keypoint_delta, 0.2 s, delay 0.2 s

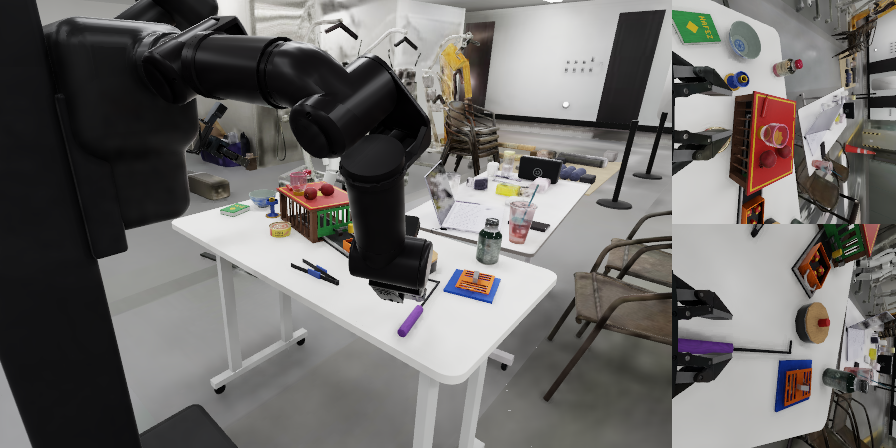R 160 474 797, 30 66 68, 92 -1 -40, 42. L -310 291 1327, 68 57 46, 56 0 -83, 42. Camera 542, 0 36 93, 100 0 0

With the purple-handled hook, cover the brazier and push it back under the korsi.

R481510458508498502512498490 L500500500503500497498500504
